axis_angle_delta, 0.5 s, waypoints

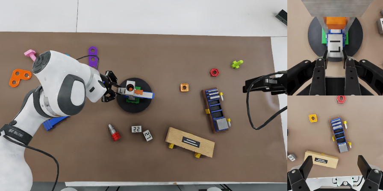R 544 -358 333, 0 1 -100, -8 -100 -1, 88. L 588 116 105, -4 -44 -90, -99 10 0, 32. Camera 459 9 765, 16 -2 -99, 0 -100 2

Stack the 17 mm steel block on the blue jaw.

right position: 0.0 0.0 0.0
left position: -0.2 -1.4 -0.2; rotation: 0.91 0.07 -0.41 0.3; gripper: 0.0
